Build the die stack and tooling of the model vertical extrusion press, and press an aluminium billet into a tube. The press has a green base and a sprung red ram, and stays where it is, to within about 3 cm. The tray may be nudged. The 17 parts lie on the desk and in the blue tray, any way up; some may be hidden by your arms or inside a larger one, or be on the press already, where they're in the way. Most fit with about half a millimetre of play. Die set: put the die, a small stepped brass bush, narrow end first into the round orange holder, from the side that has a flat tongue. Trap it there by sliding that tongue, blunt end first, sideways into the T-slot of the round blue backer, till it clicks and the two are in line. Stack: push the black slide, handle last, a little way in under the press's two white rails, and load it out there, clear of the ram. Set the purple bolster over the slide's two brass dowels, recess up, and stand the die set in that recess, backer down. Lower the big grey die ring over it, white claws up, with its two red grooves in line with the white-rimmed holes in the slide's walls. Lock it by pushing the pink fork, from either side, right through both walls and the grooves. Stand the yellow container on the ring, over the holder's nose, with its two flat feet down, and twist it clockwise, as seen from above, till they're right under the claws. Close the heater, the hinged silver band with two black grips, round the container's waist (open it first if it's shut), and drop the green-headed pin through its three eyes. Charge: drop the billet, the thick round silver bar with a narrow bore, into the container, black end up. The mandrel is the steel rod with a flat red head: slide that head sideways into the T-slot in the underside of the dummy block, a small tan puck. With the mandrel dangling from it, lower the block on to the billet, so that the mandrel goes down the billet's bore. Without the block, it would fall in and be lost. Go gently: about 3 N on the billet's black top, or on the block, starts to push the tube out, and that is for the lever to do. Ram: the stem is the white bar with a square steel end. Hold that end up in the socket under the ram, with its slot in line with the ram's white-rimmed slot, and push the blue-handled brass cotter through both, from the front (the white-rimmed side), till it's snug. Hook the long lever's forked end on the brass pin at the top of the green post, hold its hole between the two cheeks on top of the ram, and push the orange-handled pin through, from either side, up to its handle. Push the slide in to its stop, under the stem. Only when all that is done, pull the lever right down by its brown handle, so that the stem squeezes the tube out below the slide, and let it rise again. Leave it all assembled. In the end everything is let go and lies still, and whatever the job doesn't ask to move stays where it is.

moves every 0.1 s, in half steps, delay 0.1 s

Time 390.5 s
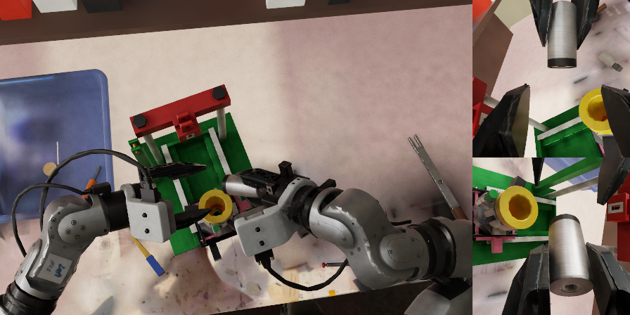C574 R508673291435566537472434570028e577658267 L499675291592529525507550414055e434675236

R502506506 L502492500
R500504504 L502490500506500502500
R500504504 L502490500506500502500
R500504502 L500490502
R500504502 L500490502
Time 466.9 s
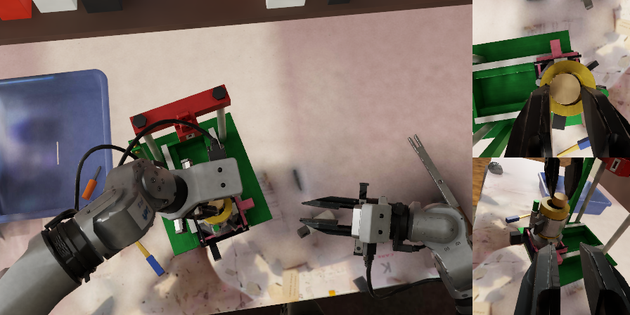C574 R531683284403522513507474596018e593680234 L500690288551586505518496402023e449640252

L496508494
L496510494
L496508494
L496508494
L496508494
L496510494
L496508496
L498508496
L498508496
L496508496
L496508496
L496508496
L498508496
L498508496
L496508496
L496508496
L496508496
L498508496
L498508496
L496508496
L496508496
L496508496
L498508496
L498504496
L496498496
L496494496
L496488498
L498486500
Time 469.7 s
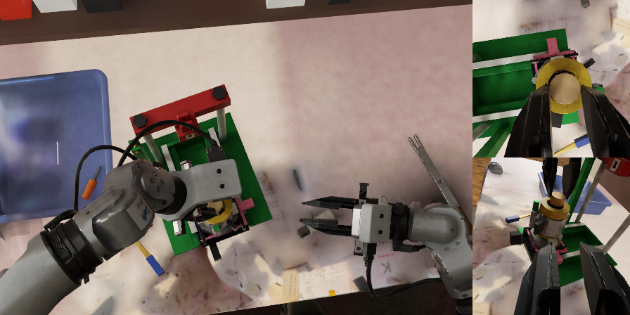C574 R531683284403522513507474596018e593680234 L500690287550587503518493402023e449640252

L502482500
L504478502
L504476504
L504480504
L504484504
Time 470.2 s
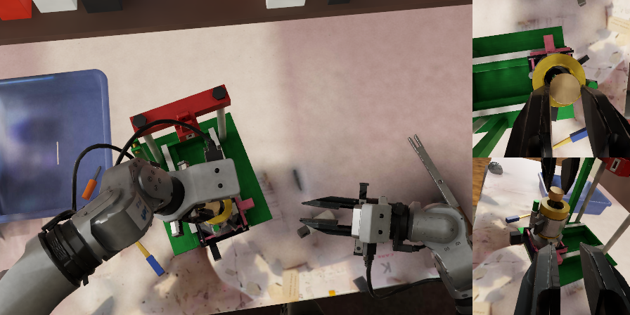C574 R531683284403522513507474596018e593680234 L499688286550587502519491402023e449639251

L506488504
L506488506
L506488506506502498490
L506488506506502496490
L506488506504502496490
L506488504504502498490
L506488504
L506488506506502498490
L506490506506502498490
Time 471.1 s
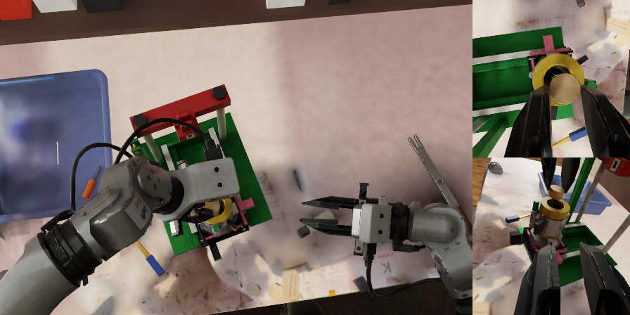C574 R531683284403522513507474596018e593680234 L499688286549587502519491402023e449639251

L506488506506502496490
L506488506506502496490
L506484504
L504480504
L504474504
L504472506
R496498500504496496500 L503468508
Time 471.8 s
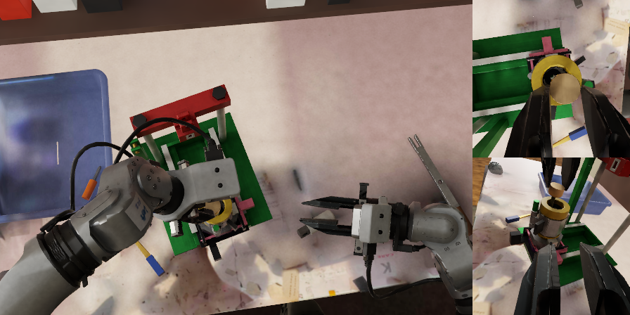C574 R531683284403522513507474596018e592680235 L499686286550587501518491402023e449638251

R494496502511492493500 L506464506
R486500501519484485500 L506460506
R482508503524480482500 L506458506
R474516502530472476500 L504456506
R470522502536468473500 L504454506506500498490
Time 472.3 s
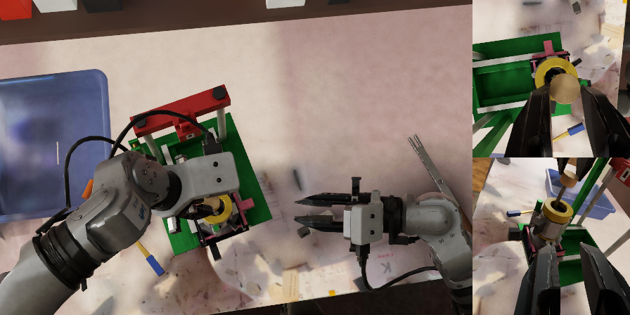C574 R527682284405530505492461592018e591680240 L499680287550587502518492402023e450635250

R468526501542464471540 L504450506506498498490
R468528499545464469540 L504448506
R470526502548464472540 L502448504
R472524502550462472521 L500452504
R474520502550462474509 L486466503
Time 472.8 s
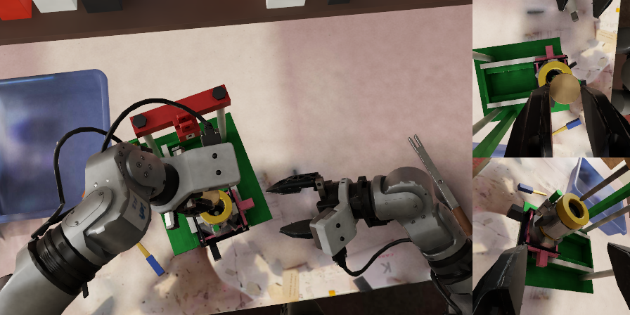C574 R519685285413549494460437566070e586680252 L499671287551586503519493402023e451633248

R474518502552464472500 L472480502504496498490
R476516502552464472500 L456492500504492498490
R476512502554466472500 L448498498504492500490
R476508502554466474500 L438502495502490502490e464524477
R478506502556466474500 L432504493504488502490e462526473
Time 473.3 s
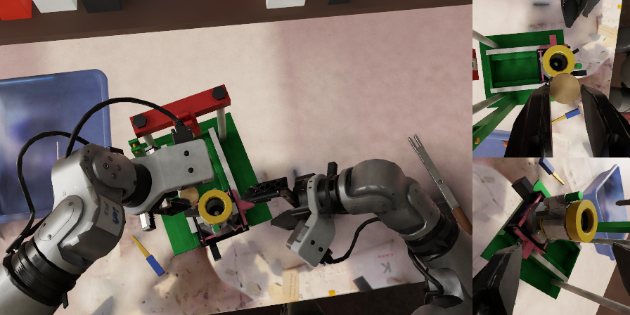C574 R513686285426567495434429525071e580678261 L490670286551586506525492404023e447634244

R476502500556466472500e479466534 L430504494504484502490
R478502502556468472500e481458531 L432502493506482502490
R478500500556470472500 L438504495504482502490
R478500500556470472500 L444504496504484502490
R478496500559474471500 L458504497502488504490
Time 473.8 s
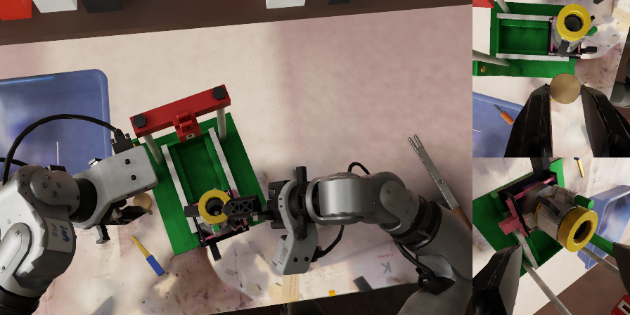C574 R508685285440579510421442479071e575671268 L475671285550586514539493408023e441639237

R478496502561476471500 L464502499504490504490
R480496502561482471500e472456522 L480498500504494502490
R480496504563488471500e470450522 L490496501
R484498505558494473500 L500496500
R482502503552496474500 L502496502
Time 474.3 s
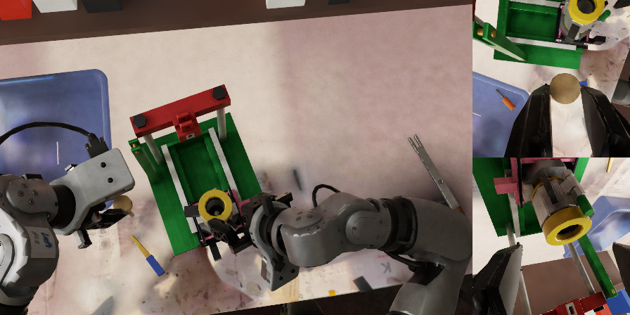C574 R503684283454580538418477448071e568663273 L470672284548586517544493410023e439641235

R484500505544498479500 L502494502
R487498507539498483500e465468513 L502494502
R491504511529500490500e479468506 L502494502
R491512513519502493500 L502494502
R493512509508502499500 L502494502
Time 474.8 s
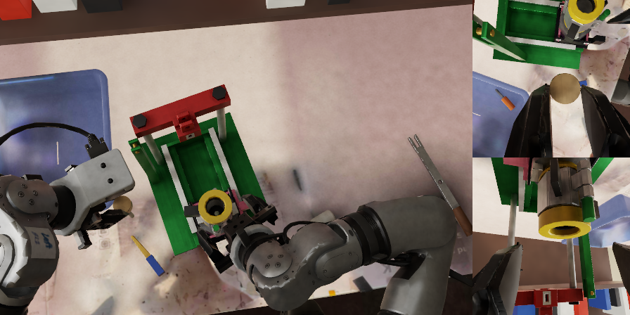C574 R500686282462574556418501443071e562659276 L470672284548586517544493410023e439641235

R493502507 L502494502
R495496508 L502494502
R495496508 L502494502
R496496506 L502496502
R496496506
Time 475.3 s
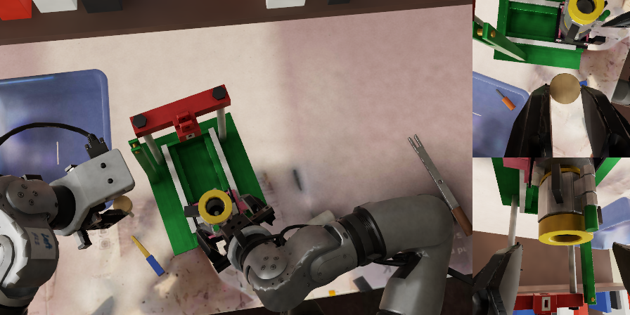C574 R500687283462573557418502443071e561659276 L471671285548586518543494410023e439641235

R498496506
R498496506
R498494506
R496494506
R496496506
R496496504
R496494506
R496494506
R496494506
R496494504
R496496506
R496496504
R493500507
R493504507
R491508509
R493508509e498478500
R493508509e498472498
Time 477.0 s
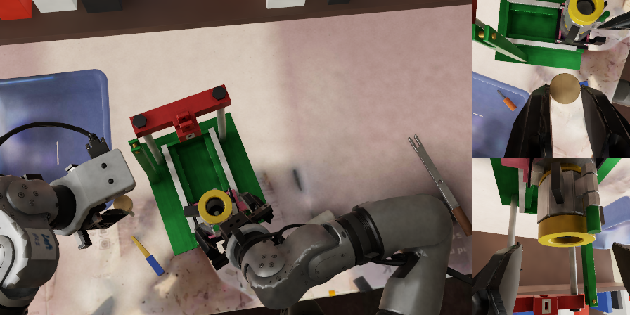C574 R499688284462573557418502443071e561659276 L471671285548586518543494410023e439641235

R495506510
R494510506
R493506509
R491506509
R493504507e496484500
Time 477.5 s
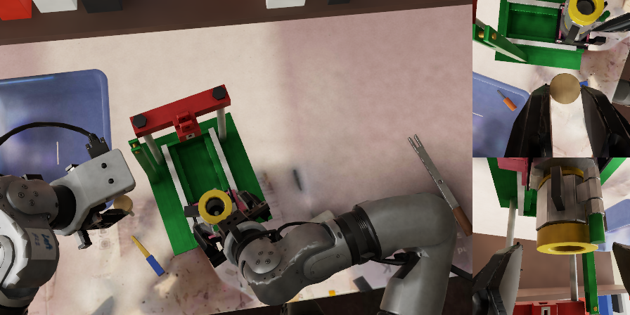C574 R498690285462573557418502443071e561656276 L471671285548586518543494410023e439641235

R493504507e496480500
R495504510
R493510507
R493504509
R493502509
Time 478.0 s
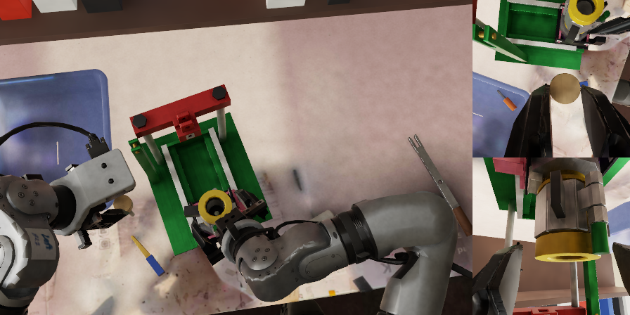C574 R498692286463573557418502443071e560655276 L471671285548586518543494410023e439641235

R495500508
R496500506
R496498502
R496498502e498490500
R496498502
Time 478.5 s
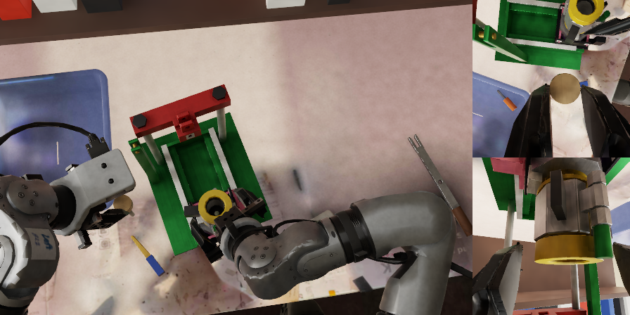C574 R497692286463573557417502444071e560655276 L471671285548586518543494410023e439641235

R496496504
R498496504
R498496504
R498496502
R498494502
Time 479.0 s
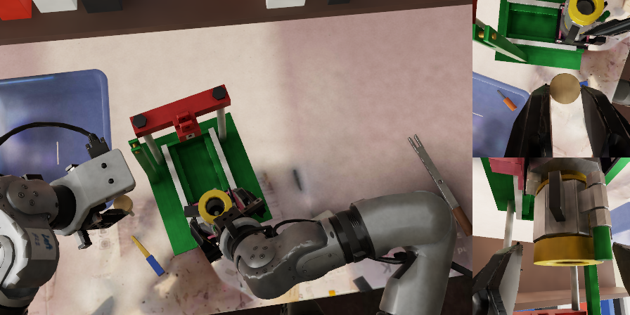C574 R497693286463573557417502444071e560654276 L471671285548586518543494410023e439641235

R498494502
R498494504
R498494504
R498494504
R498494502
R498494502
R498494504
R498494504
R498492506
R498490506504498502500
R496492504
R498492504
R496494502
R496494502
R496494504
R496494504
R496494504
R496494502
R496494502
R496494502
R496494502
R496494502
R498496502
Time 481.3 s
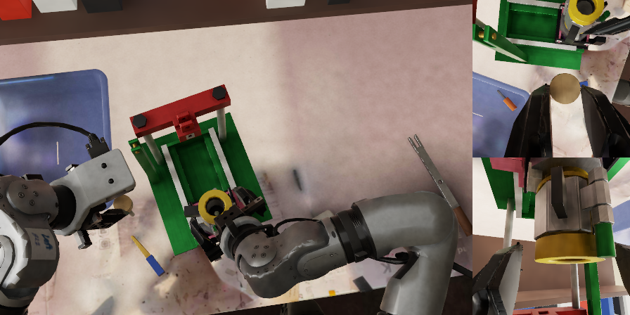C574 R497692287462572557418502443071e560654276 L471671285548586518543494410023e439641235

hold
hold
R500498500500500500460
R500498500500500500460
R500498500500500500460
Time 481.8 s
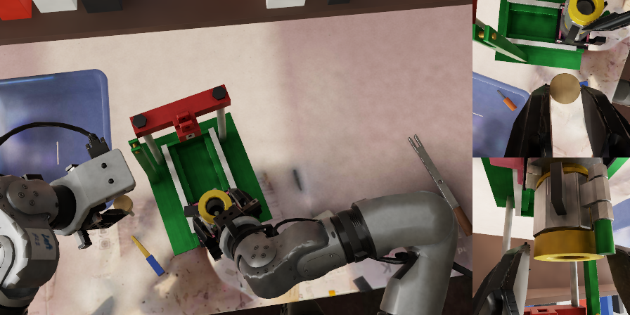C574 R497692287461572558418502443050e560654276 L471671285548586518543494410023e439641235

R500500500500500500460
R500500500500500500460
R500500500500502500460
hold
hold
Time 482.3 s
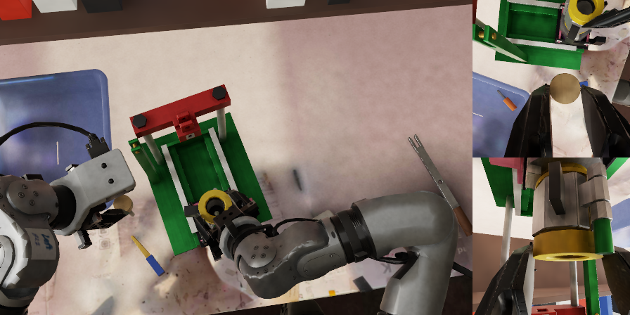C574 R497692287461572558418502443050e560654276 L471671285548586518543494410023e439641235

hold
hold
R498502500500492500490
R498504500500486498490
R498502500500476498490
R498502500500470498490
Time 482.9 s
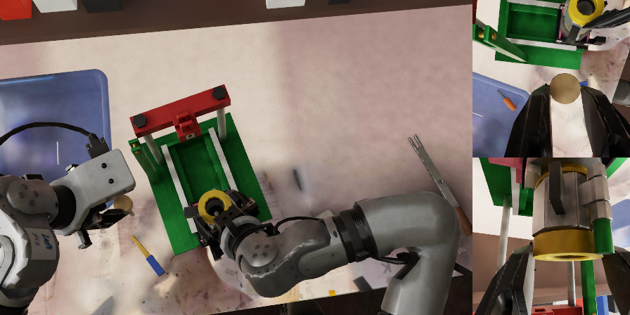C574 R497692287458572555422502438050e561653275 L471671285548586518543494410023e439641235

R500502498500462498490
R498502498500460498490
R498502498500458498490
R498502498500458500490
R500502498500458500490
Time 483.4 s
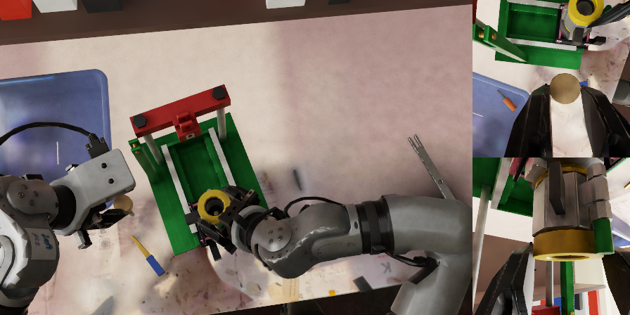C574 R497692286444572541442502418050e567651273 L471671285548586518543494410023e439641235

R500502498500458500490
R500502498500462498490
R500502498500464498490
R500502498500468500490
R502502498500468500490
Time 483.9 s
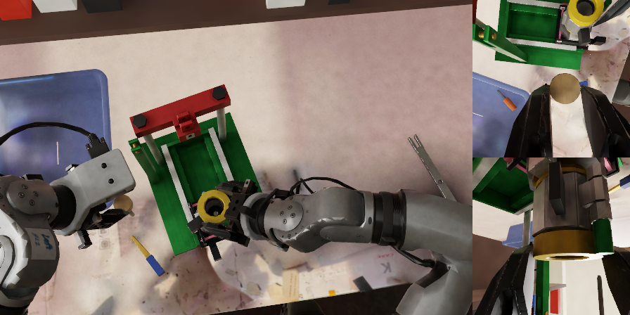C574 R496692286435572524468502405050e569650271 L471671285548586518543494410023e439641235

R502502498498476500490
R502502500498484500490
R502502500498492500490
hold
hold
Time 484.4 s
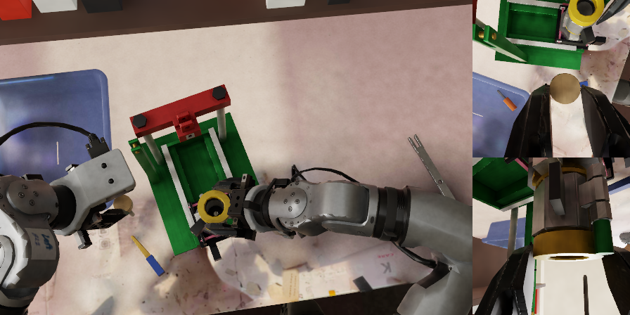C574 R497692286432572516480502402050e569650271 L471671285548586518543494410023e439641235

hold
hold
R502498500
R502496500
R500492500
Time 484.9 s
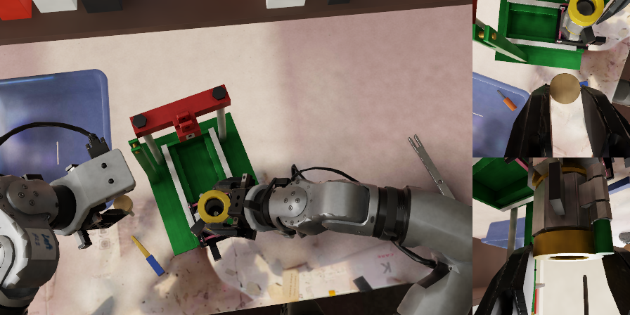C574 R497692286432572515480502402050e570650271 L471671285548586518543494410023e439641235

R500490500
R500486502
R500482502
R500478502
R498478502
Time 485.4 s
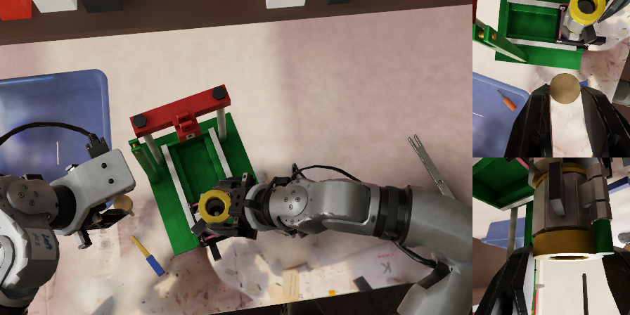C574 R497690286433572515480502402050e569649271 L471671285548586518543494410023e439641235

R498476502
R498476502
R498474502
R500474502
R500472502
